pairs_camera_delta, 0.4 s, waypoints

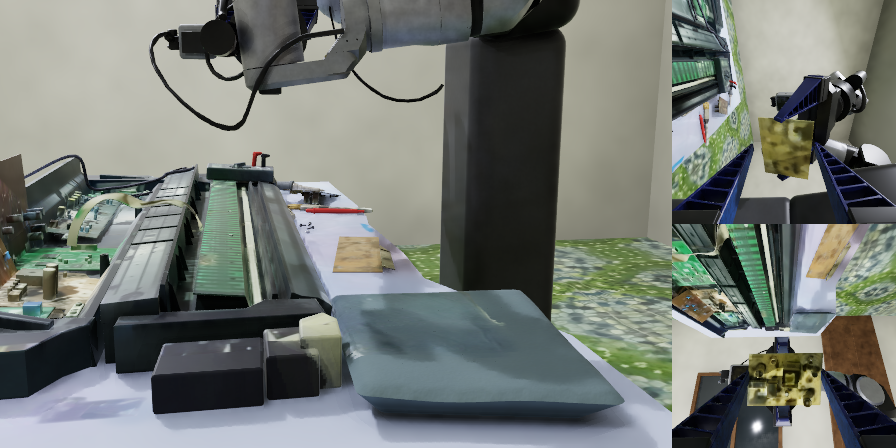R -93 -253 1096, 10 79 -61, 99 -2 13, 81. L -95 -252 1087, -14 -19 97, 0 -98 -20, 73. Camera 259, 0 -98 -20

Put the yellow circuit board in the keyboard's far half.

R: position x=-2 y=-1 z=+9 rotation rx=-0.1 ry=-0.7 rz=+0.4 grip=-41 | L: position x=+3 y=+2 z=-9 rotation rx=+0.1 ry=+0.3 rz=+0.0 grip=+4
